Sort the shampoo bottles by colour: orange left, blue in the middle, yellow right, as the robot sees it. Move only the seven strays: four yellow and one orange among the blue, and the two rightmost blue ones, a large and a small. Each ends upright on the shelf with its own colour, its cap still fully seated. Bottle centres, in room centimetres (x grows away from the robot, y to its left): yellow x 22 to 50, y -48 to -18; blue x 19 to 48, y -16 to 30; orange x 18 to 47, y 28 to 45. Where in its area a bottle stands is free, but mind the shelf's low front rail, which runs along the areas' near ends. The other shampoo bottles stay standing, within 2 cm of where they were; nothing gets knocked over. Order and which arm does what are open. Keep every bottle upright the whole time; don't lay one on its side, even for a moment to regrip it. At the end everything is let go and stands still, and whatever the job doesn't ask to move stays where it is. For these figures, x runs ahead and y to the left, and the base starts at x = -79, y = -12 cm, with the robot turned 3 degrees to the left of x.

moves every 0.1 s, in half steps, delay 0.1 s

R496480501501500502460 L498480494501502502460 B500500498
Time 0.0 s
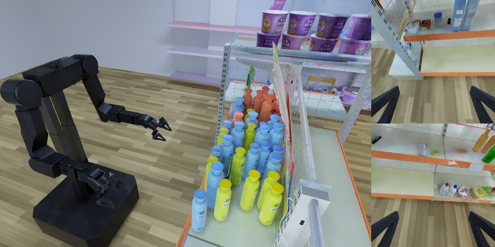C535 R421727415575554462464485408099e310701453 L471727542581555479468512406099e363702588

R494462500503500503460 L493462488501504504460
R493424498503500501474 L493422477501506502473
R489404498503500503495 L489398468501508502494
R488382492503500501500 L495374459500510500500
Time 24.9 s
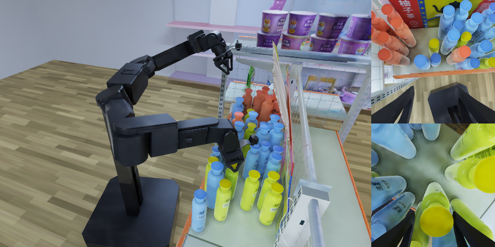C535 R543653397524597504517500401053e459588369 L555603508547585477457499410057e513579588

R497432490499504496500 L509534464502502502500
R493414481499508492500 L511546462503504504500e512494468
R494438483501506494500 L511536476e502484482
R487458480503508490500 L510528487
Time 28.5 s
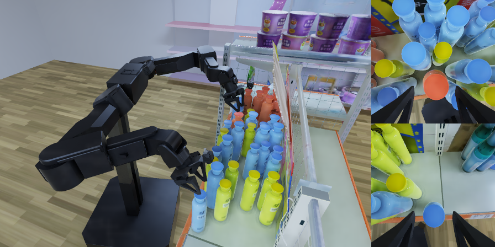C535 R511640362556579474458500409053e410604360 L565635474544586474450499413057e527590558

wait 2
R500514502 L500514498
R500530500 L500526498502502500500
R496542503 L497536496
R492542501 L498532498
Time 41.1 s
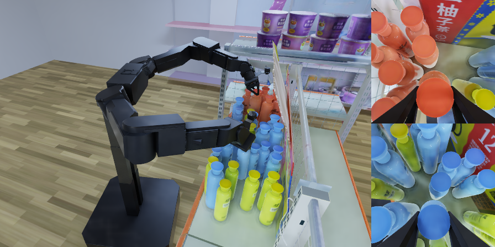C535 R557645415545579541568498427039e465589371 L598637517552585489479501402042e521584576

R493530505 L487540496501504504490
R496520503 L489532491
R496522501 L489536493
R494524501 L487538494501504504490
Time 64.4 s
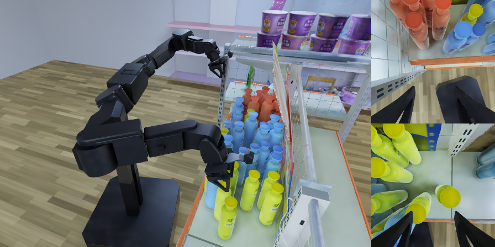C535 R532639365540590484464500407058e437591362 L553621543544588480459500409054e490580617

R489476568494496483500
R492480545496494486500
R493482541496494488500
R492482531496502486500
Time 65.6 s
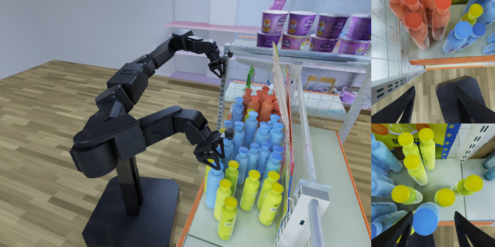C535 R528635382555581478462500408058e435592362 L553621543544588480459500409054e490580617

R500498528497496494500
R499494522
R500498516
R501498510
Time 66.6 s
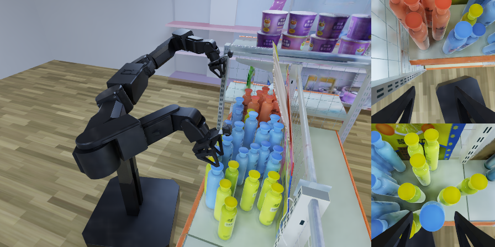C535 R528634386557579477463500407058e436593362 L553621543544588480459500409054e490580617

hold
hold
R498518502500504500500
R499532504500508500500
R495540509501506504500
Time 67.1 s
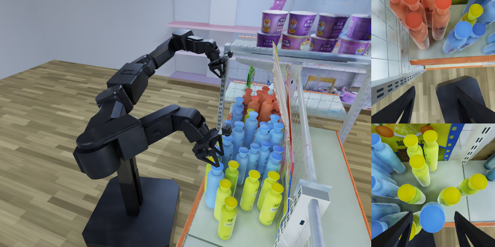C535 R528636386557578476460500408058e437593362 L553621543544588480459500409054e490580617

R497530508
R498522502
R498520500
R498518500
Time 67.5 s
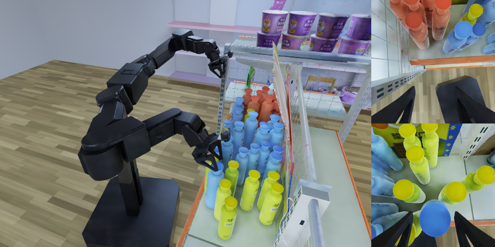C535 R528641387556579475459500409058e440595362 L553621543544588480459500409054e490580617

R498518498
R498518498
R498518498
R498512498
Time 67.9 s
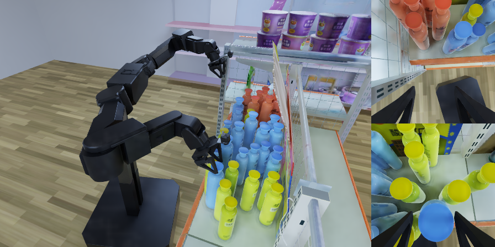C535 R528645387556579475459500409058e440596362 L553621543544588480459500409054e490580617

R498506498
R497502496
R497502496
R497502496
R497502496
hold
R498500498500500500460
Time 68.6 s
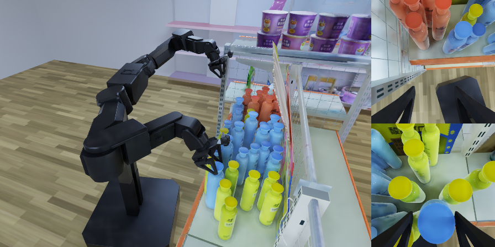C535 R528646387556579475459500409058e441596362 L553621543544588480459500409054e490580617

R498500500500500500460
R500500500500500500460
R500500500500500500460
R500500500500500500460
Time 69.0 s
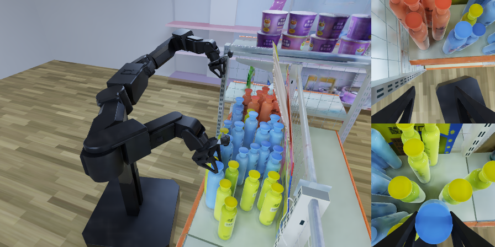C535 R528646387556579475459500409044e440596361 L553621543544588480459500409054e490580617

hold
R496486497
R491470493
R493454491
R501440490499502492490
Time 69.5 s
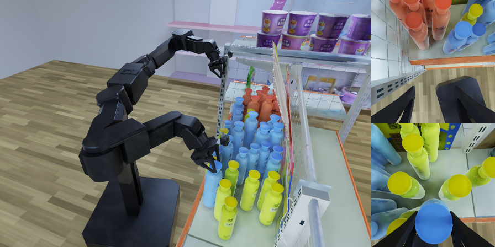C535 R525645387552582476459500409044e440595361 L553621543544588480459500409054e490580617

R509448493497502490490
R509466493497502492490
R507480495497500494490
R509480495499500494490
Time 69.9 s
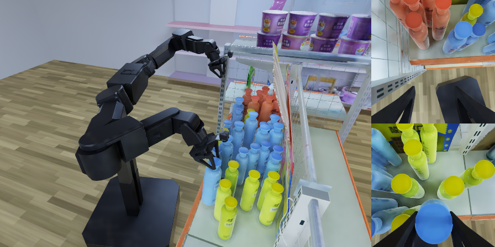C535 R525641387553582476459500409044e438594362 L553621543544588480459500409054e490580617

R509478495499502492490
R509478493499502492490
R506482497
R504486497
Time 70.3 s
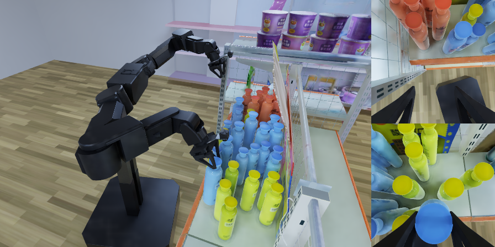C535 R526639387554580476459500409044e438594362 L553621543544588480459500409054e490580617

R504492497
R502494498
R502498498
hold
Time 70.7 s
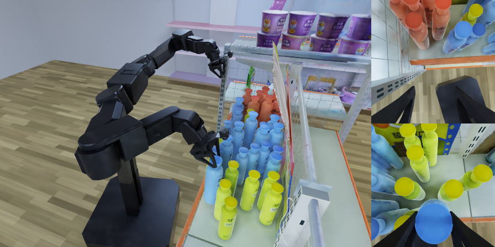C535 R526638387555580476459500409044e436594361 L553621543544588480459500409054e490580617

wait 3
R481500494500492500490
R461498493500484500490
R440500492500484500490
R434508507500480502490
R440508532498476502490
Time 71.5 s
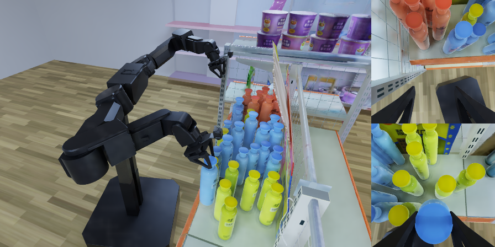C535 R519637385558579482469501405044e426597360 L553621543544588480459500409054e490580617

R445504542498476500490
R457504556498472500490
R464502559500474500490
R476500566500476500490
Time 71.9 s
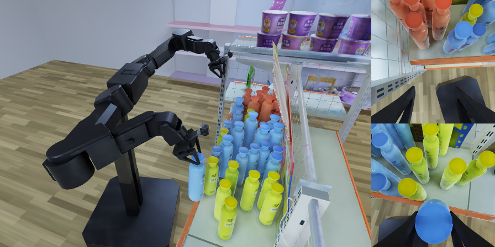C535 R510638392560580490484500401044e415601360 L553621543544588480459500409054e490580617

R481500569500476500490
R491502572498474500490
R500500573498476500490
R508498578498474500490
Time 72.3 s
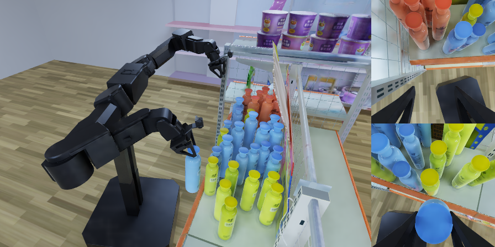C535 R507638402561579499497501400044e416601360 L553621543544588480459500409054e490580617

R510500577498474500490
R514502571498478500490
R516504571498478502490
R518508576497480504490e583486505
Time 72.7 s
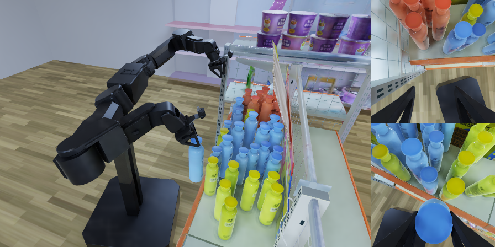C535 R511635416562578508512501401044e428596360 L553621543544588480459500409054e490580617

R521510578497482504490e594488510
R522512588499478504490
R511506563500484502490
R507508554499488504490
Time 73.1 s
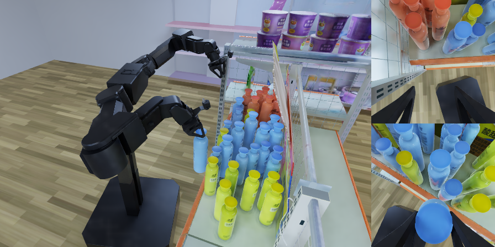C535 R516635428561578513521500402044e442593362 L553621543544588480459500409054e490580617

R507514556499490506490
R512512573499486504490
R514510573499488504490
R511512567499492504490
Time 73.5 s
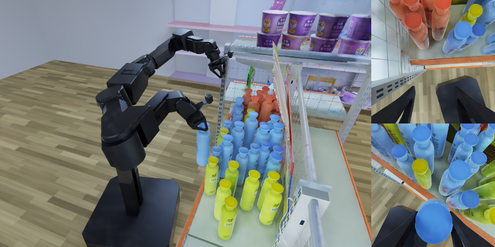C535 R520634439560578515525500403044e456590367 L553621543544588480458500409054e490580617

R511512567501492504490
R509512569501492504490
R511510565499494504490
R513508567498494502490
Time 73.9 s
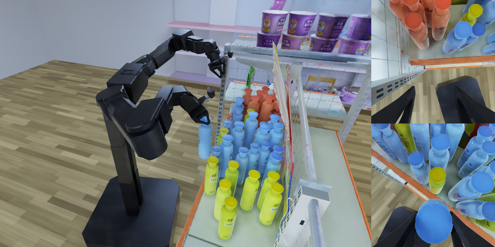C535 R523634449560578516526500404044e469588374 L553621543544588480458500409054e490580617

R519508564e580508552
R519508564e574510555
R519508566
R520506562
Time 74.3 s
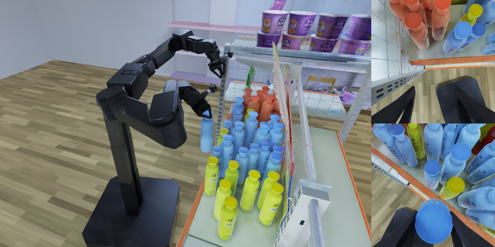C535 R527634462560579516527499404044e484587385 L553621543544588480458500409054e490580617

R522506562
R526508559
R528508559
R532508556
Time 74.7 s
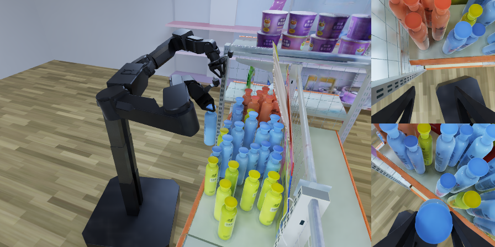C535 R532632473560578517528499404044e493586396 L553621543544588480458500409054e490580617

R533508552
R539512547
R544512542
R553516531
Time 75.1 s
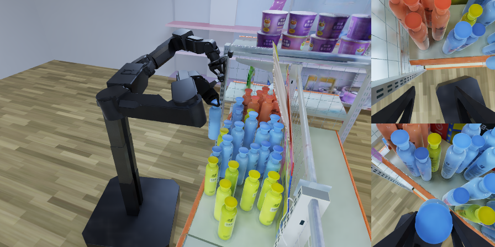C535 R538631481560578518528500404044e499585404 L553621543544588480458500409054e490580617

R558518524
R560524512499504504490
R559526506499504504490
R558534494499504504490
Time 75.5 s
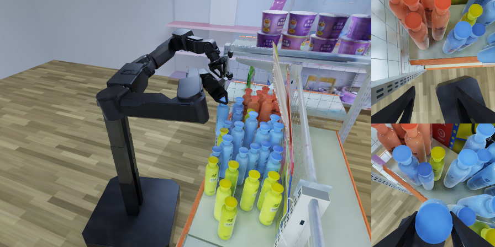C535 R549631485559578518528500404044e502585408 L553621543544588480458500409054e490580617

R557538486
R535532487
R524536485499504504490
R520538487
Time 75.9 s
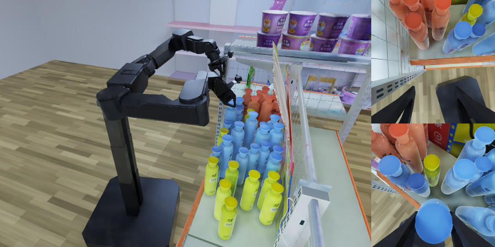C535 R558635484559579518528501404044e503588409 L553621543544588480458500409054e490580617

R524542483
R516536482
R508534483
R503532490
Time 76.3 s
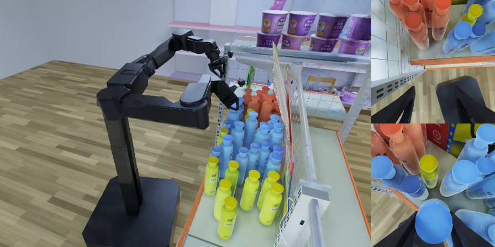C535 R561639483559579518528501404044e504591409 L553621543544588480458500409054e490580617

R501534492
R499536492
R501536492
R501534492
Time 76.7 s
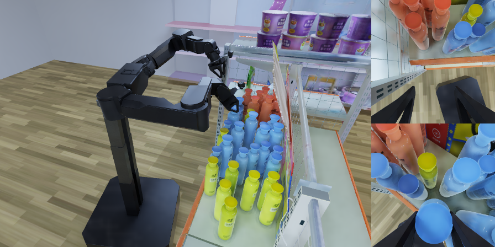C535 R562642483559579518528501404044e504592408 L553621543544588480458500409054e490580617

R501530490
R499526490
R499520490
R499518492
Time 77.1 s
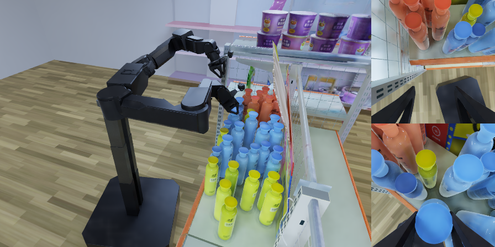C535 R562644483559579518528501404044e504594408 L553621543544588480458500409054e490580617

R499518494
R499518494
R497514494
R499508496
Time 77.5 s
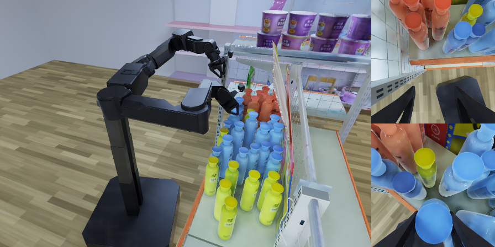C535 R562645482558579517527501404044e504594408 L553621543544588480458500409054e490580617

hold
hold
hold
R498502500500500500514
R498502500500500500513
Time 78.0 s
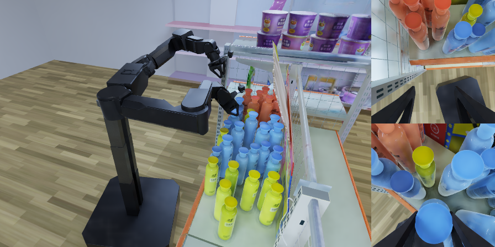C535 R562646482558579517527501404044e504595408 L553621543544588480458500409054e490580617

R498502502500500500512
R496502501
R496502503
R496502503
